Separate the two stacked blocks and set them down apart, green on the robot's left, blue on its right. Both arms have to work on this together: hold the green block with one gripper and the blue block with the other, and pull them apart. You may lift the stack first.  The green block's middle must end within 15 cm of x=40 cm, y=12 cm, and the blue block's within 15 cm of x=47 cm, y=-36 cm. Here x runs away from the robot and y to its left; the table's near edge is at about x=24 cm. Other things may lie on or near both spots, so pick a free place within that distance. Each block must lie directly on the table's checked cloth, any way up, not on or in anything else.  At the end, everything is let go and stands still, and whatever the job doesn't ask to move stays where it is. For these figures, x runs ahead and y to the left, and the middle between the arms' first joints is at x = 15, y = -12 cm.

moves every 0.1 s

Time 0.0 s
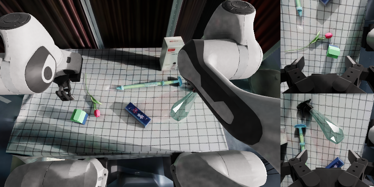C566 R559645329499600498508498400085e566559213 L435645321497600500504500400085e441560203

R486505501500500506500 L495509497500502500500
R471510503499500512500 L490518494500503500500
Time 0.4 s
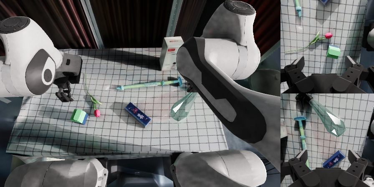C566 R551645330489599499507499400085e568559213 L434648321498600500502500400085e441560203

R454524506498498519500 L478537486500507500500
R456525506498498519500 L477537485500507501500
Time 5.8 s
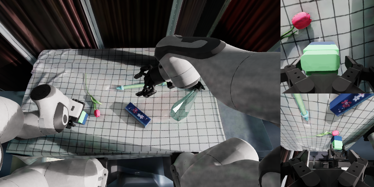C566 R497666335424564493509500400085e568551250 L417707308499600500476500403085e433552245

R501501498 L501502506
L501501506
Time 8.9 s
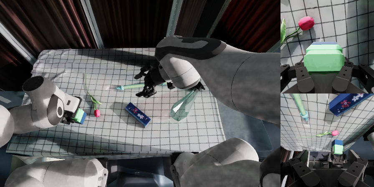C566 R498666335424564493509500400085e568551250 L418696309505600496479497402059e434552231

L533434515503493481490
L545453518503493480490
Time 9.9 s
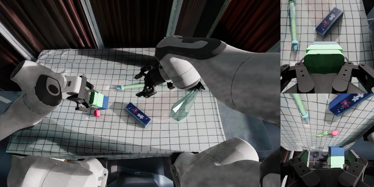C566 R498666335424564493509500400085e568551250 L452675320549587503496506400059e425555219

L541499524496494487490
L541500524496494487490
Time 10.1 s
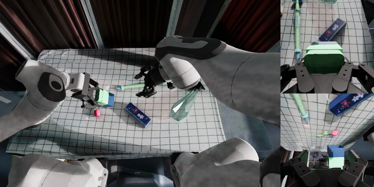C566 R498666335424565493509500400085e568551250 L460673323557582504499505400059e424555222

L539501524496495488490
L525504519496496493490
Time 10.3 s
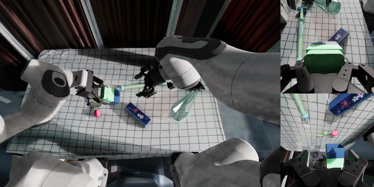C566 R498666335424565493509500400085e568551250 L466671325563578504502504400059e423554226

L521506518497497494490
L520505518497496494490
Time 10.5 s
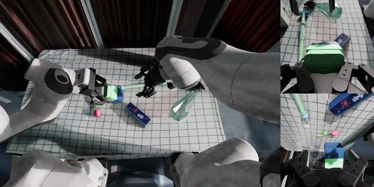C566 R498666335424565493509500400085e568551250 L470671327566575505503504400059e423554228

L520505517497496494490
L518506515497497495490
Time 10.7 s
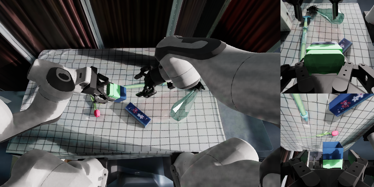C566 R498666335424565493509500400085e568551250 L473670328569572506505503400059e423553230

L513508513497498497490
L510509512497498498490
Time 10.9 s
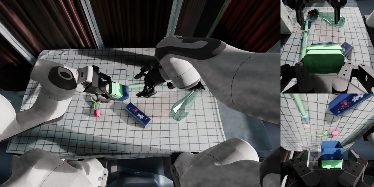C566 R498666335424565493509500400085e568551250 L476669329571570506506503400059e424553232

L508509512497498499490
L508509511498498499490
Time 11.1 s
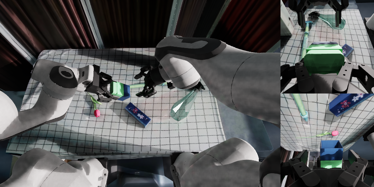C566 R498666335424565493509500400085e568551250 L477669330573568506507502400059e424553233

L507509511498498499490
L507510510498498499490
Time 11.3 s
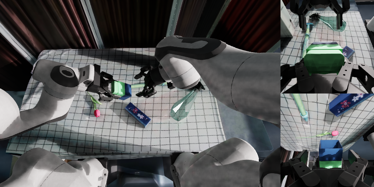C566 R498666335424565493509500400085e568551250 L479668331574567507507502400059e424553234

L507510510497498500490
L505511510497498500490
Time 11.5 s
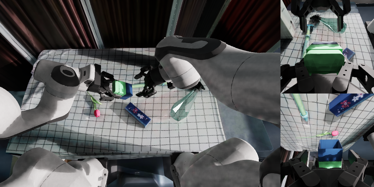C566 R498666335424565493509500400085e568551250 L480668331575566507508502400059e424553235

L503511509497499501490
L500512508498499502490
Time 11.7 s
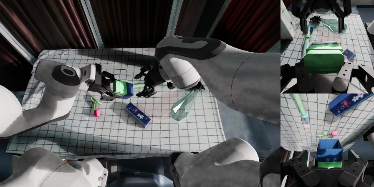C566 R498666335424565493509500400085e568551250 L481668331575565507508501400059e425553235

L499512508498499502490
L499512507498499502490
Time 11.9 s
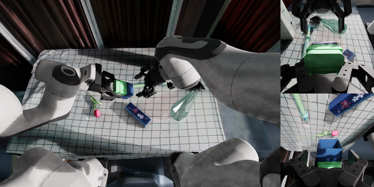C566 R498666335424565493509500400085e568551250 L481668332576565507508501400059e425553236

L499512507498499503490
L498512506498499503490
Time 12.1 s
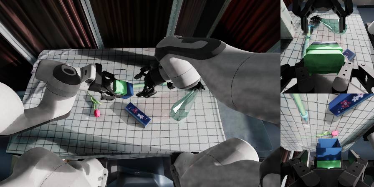C566 R498666335424565493509500400085e568551250 L481669332575565507508501400059e425552237

L499509505
L499506504
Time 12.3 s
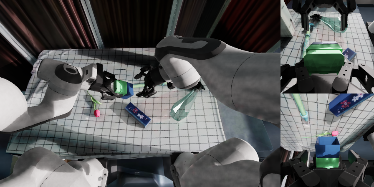C566 R498666335424565493509500400085e568551250 L481670333574567506509499400059e427552239

L499503502
hold
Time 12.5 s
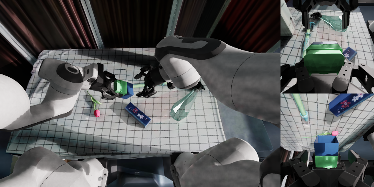C566 R498666335424565493509500400085e568551250 L481671333574567506509499400059e427552240

L499498499
L499497499
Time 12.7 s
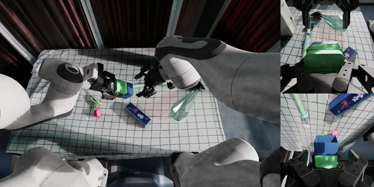C566 R498666335424565493509500400085e568551250 L481671334574568506509499400059e427552240

L500497498
L500497498
L500497498
L500497498
L500497498
L500497498
L500498498
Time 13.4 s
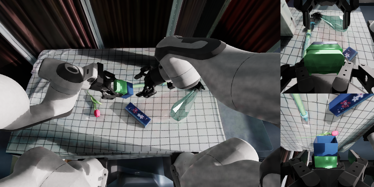C566 R498666335424565493509500400085e568551250 L481671334574567507509500400059e427552240

L500499497
L499500497
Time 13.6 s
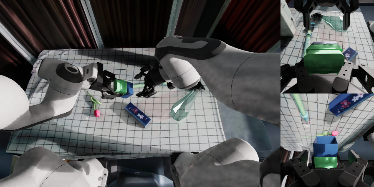C566 R498666335424565493509500400085e568551250 L481671334574567507509500400059e427552240

R489508500500500501500 L499501497
R481513501 L499501498
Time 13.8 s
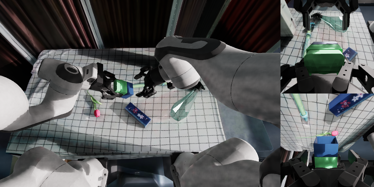C566 R498666335424565493509500400085e568551250 L481671334574567507509500400059e427552239

R475517501500501502500
R474520502
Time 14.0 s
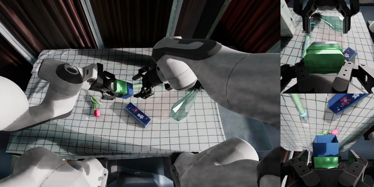C566 R494667334424564493508499400085e567551251 L481671333574567507509500400059e427552239

R476522503
R480520505
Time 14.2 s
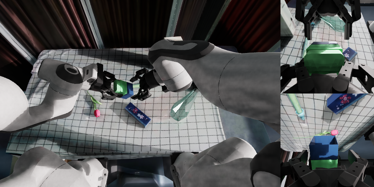C566 R492670332424564493508499400085e565551253 L481671333574567507509500400059e427552239

R483517508
R484514510502500502500
